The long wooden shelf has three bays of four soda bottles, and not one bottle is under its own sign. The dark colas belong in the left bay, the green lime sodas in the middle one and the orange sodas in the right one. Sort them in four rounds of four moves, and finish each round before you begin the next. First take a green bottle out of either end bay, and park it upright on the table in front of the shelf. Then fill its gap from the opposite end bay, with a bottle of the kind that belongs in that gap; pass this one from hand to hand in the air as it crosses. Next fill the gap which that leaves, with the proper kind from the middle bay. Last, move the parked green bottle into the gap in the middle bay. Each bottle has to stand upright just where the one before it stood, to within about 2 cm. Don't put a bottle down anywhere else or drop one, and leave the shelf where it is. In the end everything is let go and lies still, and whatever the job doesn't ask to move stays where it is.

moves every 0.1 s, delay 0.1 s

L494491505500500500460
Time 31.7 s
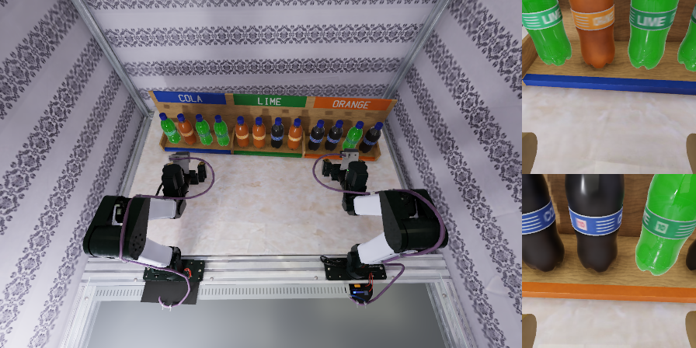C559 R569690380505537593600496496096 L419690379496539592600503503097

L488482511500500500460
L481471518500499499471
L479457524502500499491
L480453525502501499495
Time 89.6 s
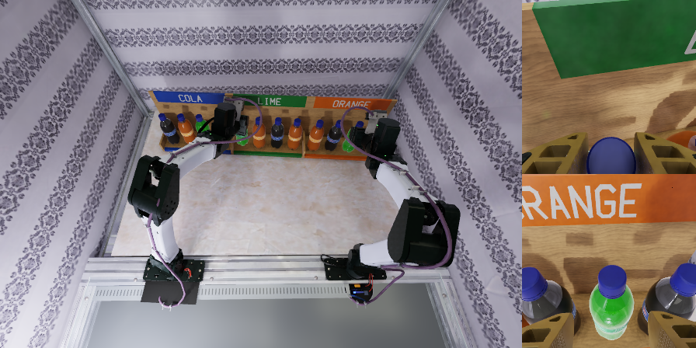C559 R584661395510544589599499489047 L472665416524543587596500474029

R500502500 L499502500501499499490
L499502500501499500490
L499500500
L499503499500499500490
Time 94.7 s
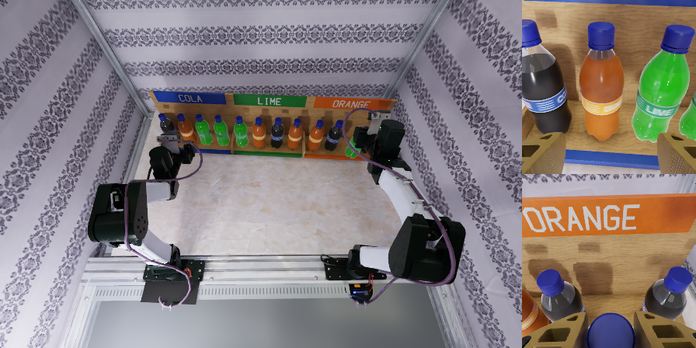C559 R578654388506540591600500493028 L413676396504522597600496497059

R456485473505490500490 L495491515507505503500
R457488477504490500490 L498486517507505503500
R457489478504489500490 L499481520508505503500
R457490479504489500490 L501476522508505503500
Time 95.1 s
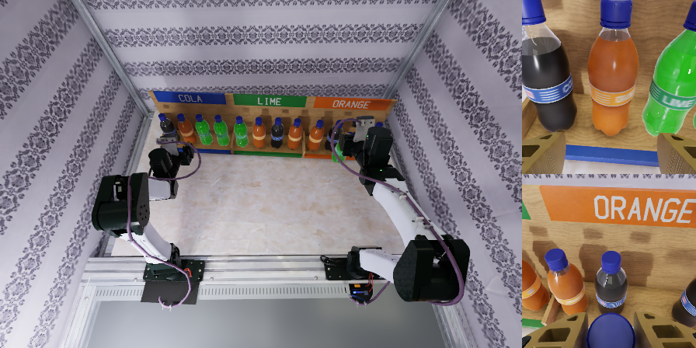C559 R563654382493540592600500508028 L411680398504523597600495497059

R458490480504488500490 L501477521508505503500
R458490481505488500490 L501479519507504503500
R458490481505487501490 L502481518506504503500
R457489480505486501490 L502482517506504503500
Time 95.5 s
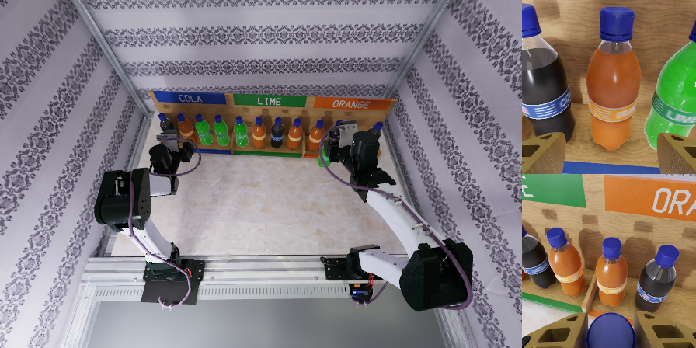C559 R549656378480541589597500522028 L411680402504521598600496496059

R457487481506486501490 L502481517506504503500
R457485481506486501490 L502482514506504503500
R456486481507485502490 L503481512505504503500
R455486481507486502490 L503481510505504503500
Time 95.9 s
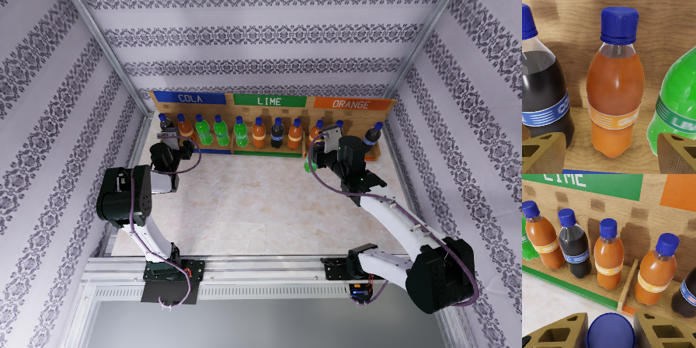C559 R535657374467542585593500536028 L411680404504521598600496496059

R455486482507486502490 L503480509506504503500
R453486483507487503490 L503481509505504503500
R455486486507489503490 L503481509505504503500
R459494490507491503490 L502484507504503503500
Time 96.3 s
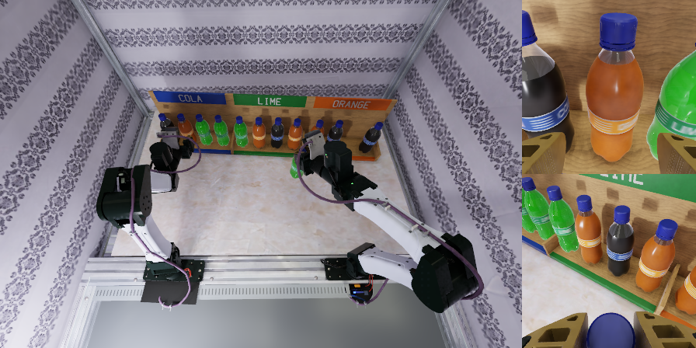C559 R520658368454542578586500551028 L411678405505519598600497495059

R464498492507494504490 L502491503503502502500
R478504498508497504490 L501496500
R489508500507500504490 L500497500
R497506503507501504490 L499497500
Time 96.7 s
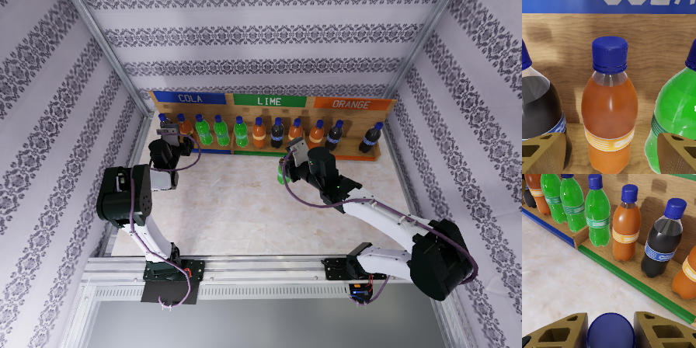C559 R511665365447543573581500558028 L412676406507517598600498493059

R499500502506502504490 L499497500
R500494501506502504490 L499497500
R500492500505502503490 L499498500
R501493500504502502490 L499498500
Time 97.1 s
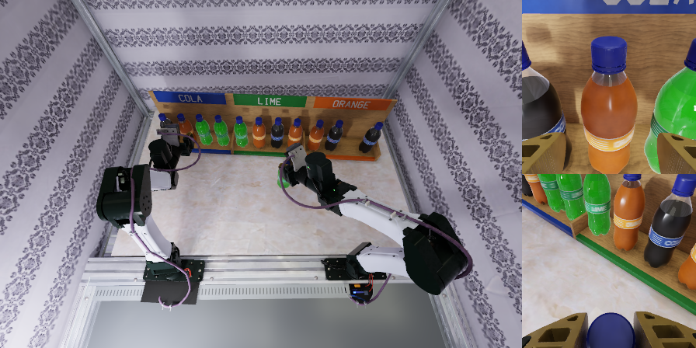C559 R511670365448544573581500558028 L412676406507517598600499493059

R501496499503502502490 L499498500
R501498498502502501490 L499498500
R502501498
R502500498502502500490
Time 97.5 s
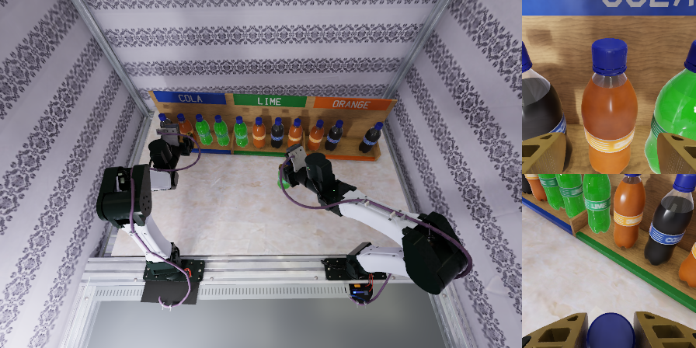C559 R511671364448545572581500558028 L412676406507517598600499493059

R502499498
R502499498
R502499498
R502499498
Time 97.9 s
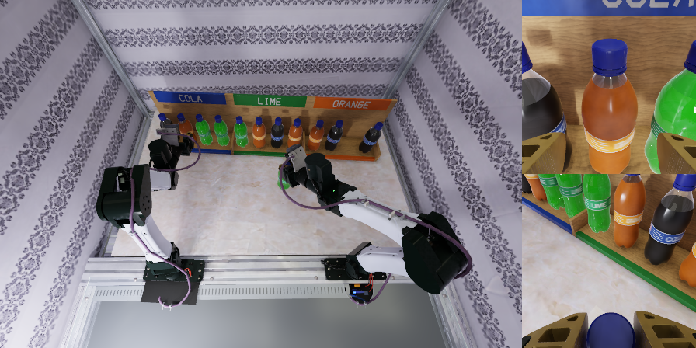C559 R511671364448545573581500558028 L412676406507517598600499493059

R502499498
R502499498
R502499498
R502499498
